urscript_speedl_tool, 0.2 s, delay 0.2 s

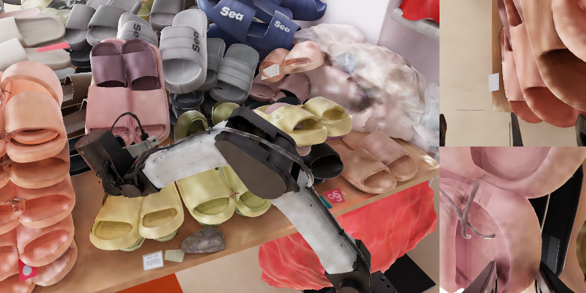R -254 581 682, -31 29 90, 23 95 -23, 30. L -467 427 391, -15 89 42, 93 -3 38, 98. Camera 729, 0 65 76, 100 0 0

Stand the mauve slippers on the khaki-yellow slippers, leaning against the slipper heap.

speedl(in_tool([0.000, 0.010, -0.005, -0.36, -0.21, -0.05]), a=5) # right
rq_move(184) # right
speedl(in_tool([0.000, 0.000, 0.000, 0.00, 0.00, 0.00]), a=5) # left
rq_move(0) # left
